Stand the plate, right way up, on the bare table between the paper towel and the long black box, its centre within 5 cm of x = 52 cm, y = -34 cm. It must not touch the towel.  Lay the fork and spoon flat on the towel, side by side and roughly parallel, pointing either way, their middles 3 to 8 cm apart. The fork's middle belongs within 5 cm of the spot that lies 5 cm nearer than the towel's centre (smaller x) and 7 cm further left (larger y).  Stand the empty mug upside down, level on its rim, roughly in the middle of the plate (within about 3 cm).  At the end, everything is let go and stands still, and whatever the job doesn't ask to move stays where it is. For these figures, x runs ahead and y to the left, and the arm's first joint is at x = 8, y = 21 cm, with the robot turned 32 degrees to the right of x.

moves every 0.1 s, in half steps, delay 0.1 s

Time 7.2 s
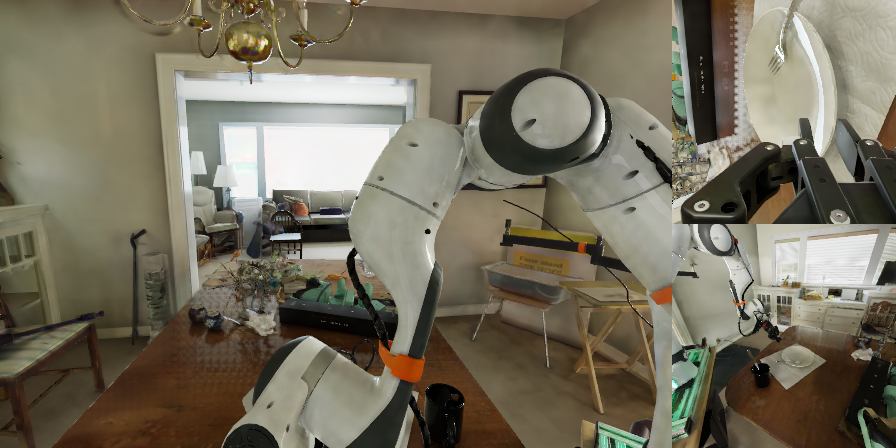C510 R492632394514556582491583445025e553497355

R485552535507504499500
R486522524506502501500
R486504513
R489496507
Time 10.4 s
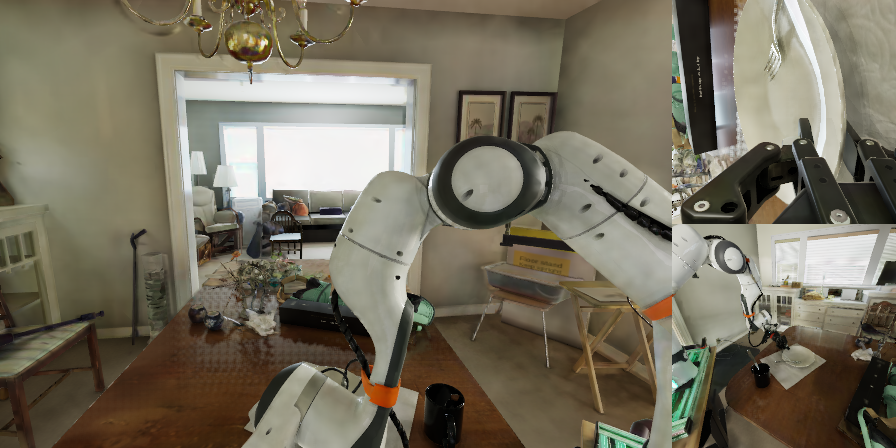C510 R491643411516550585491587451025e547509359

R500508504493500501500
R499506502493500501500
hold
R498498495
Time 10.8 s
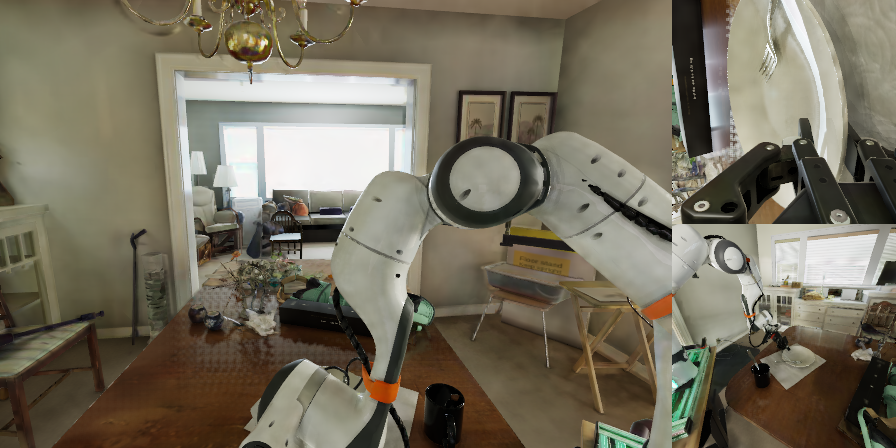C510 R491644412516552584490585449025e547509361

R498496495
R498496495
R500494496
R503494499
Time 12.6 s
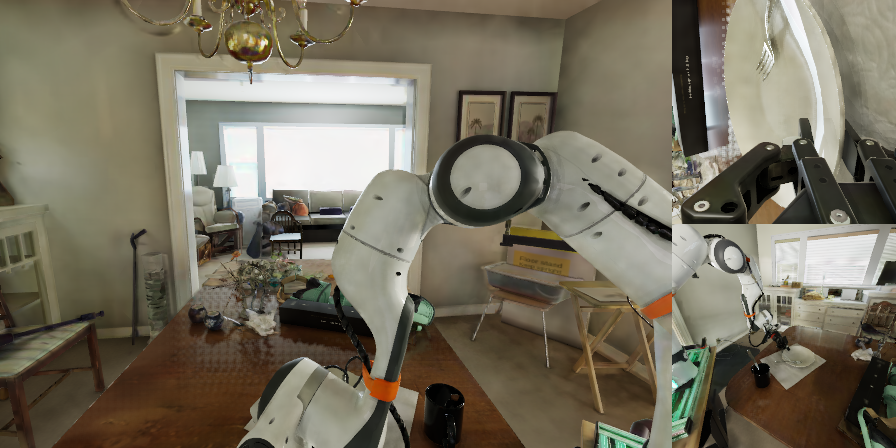C510 R491644411515553583491584447025e548509361

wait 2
R500500500501500498474
R500500500501500498474
R500500500501500498477
R499498502503500499488
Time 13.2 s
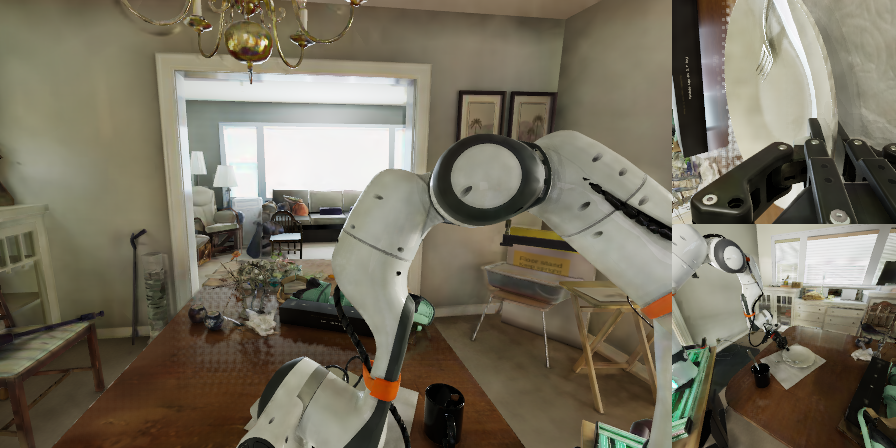C510 R491644411516554583491584447008e548509361

R498498503
hold
hold
hold
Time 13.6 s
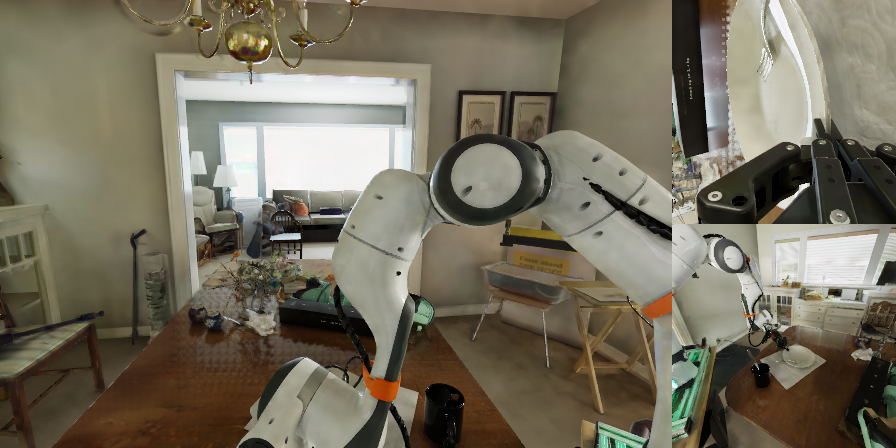C510 R491644411516553583491585448003e548509361

hold
hold
R497494501503498499496
R496488502507498499496
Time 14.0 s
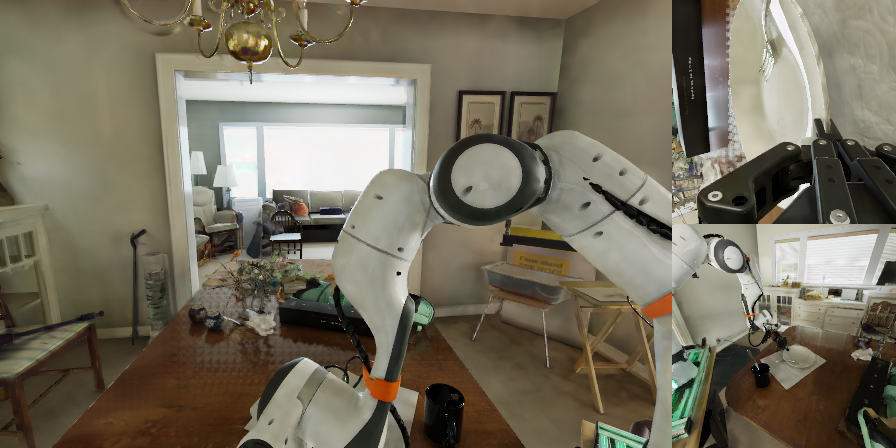C510 R492643411516553583491585448003e548509361

R496472502512498500496
R496460502517498498496
R496458502517498498497
R496456502517500498497
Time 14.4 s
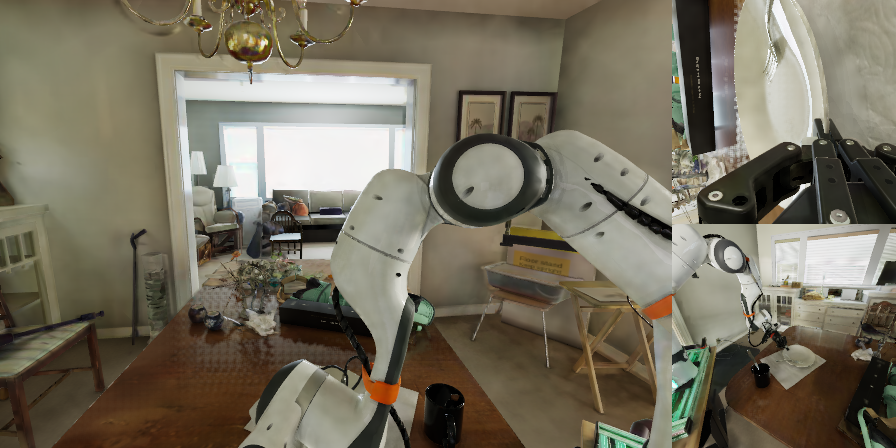C510 R492641411516549586493587451003e547509359

R495462504513500501497
R495468504511500501497
R496472507508500502497
R496472507508500502497
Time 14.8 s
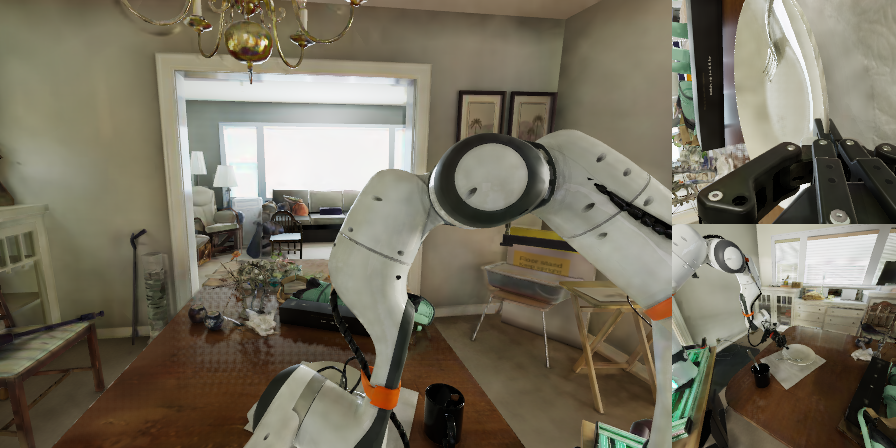C510 R492640410516547587494588454003e547508358

R496474507507500504497
R494474506507500504497
R495476504507500504497
R497482501
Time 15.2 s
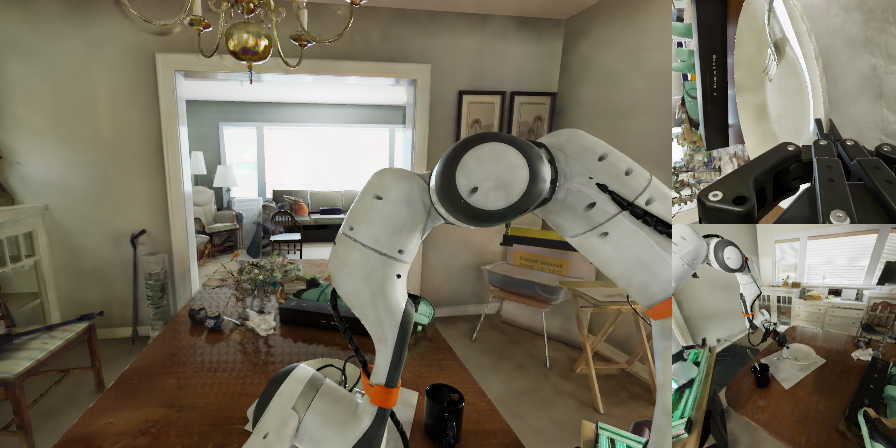C510 R491638411516545588494589456003e547508357

R500492500
hold
R504502500
R506504501
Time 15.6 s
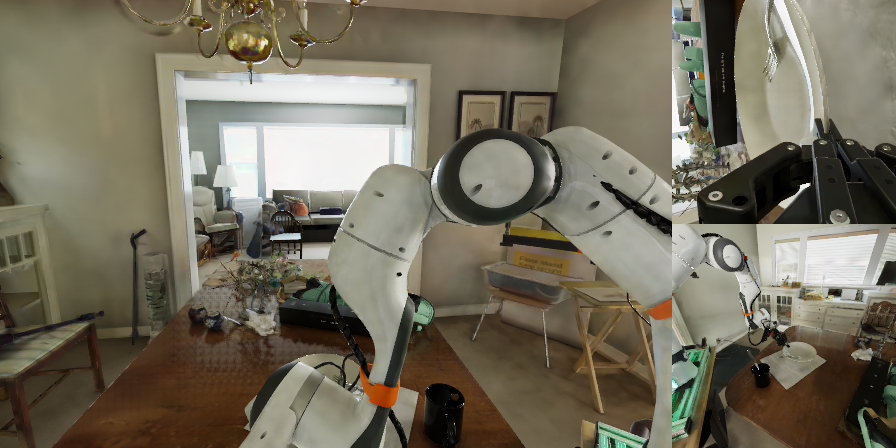C510 R491636411516544589493590457003e547507357

R504502500
hold
hold
hold
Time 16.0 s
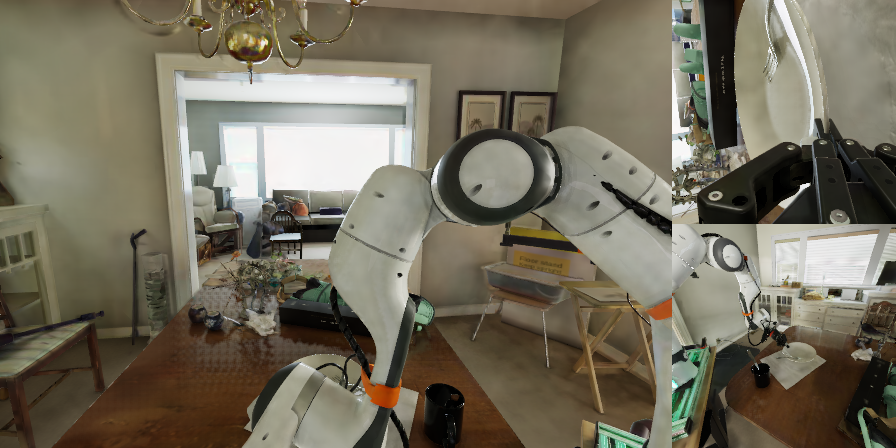C510 R491637411516543589492590457003e547507357

hold
R503500511
R509500521
R522500550498502499497
R535500573
R545502595496506500497
R551506605495506502497
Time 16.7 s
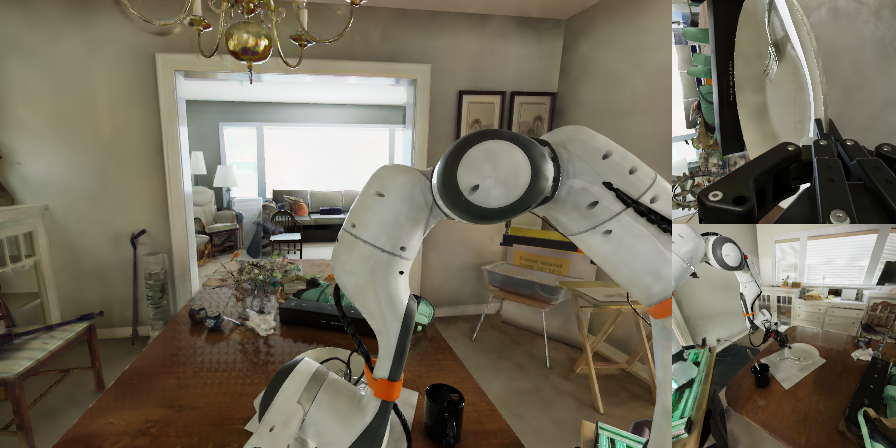C510 R495635418518541589493591459003e548507358

R552508608492504502497
R549510604492504502497
R547510603492502502497
R545508599493502501497
